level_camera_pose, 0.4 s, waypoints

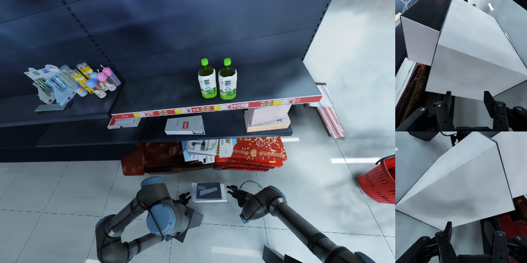R 11 1389 217, -85 32 41, -7 -85 52, 61. L -344 1380 176, 75 27 61, 2 90 -43, 60. Camera 1493, -16 84 52, 98 19 0
R503847304415532541493415552061 L414845294575527561502590457060

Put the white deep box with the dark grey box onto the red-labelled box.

R503846304414528543494411545060
